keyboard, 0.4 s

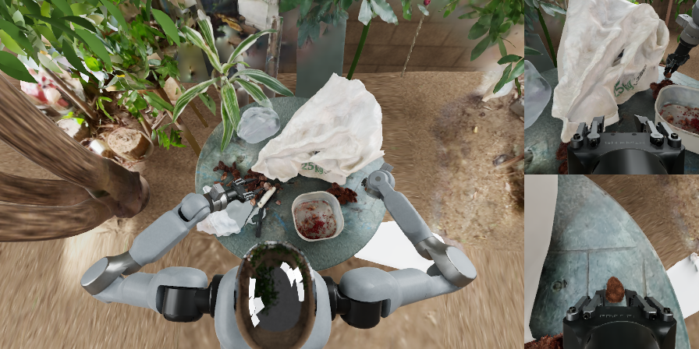R 478 1285 498, 20 94 28, 81 0 -58, 30. L -34 1118 453, 73 47 50, 57 -1 -82, 47. Camera 1313, -1 91 41, 100 2 0

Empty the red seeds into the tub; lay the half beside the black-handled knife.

R> a8 r31 s3 i4 q14 l1 x6 L> d30 f6 s6 e10 x1
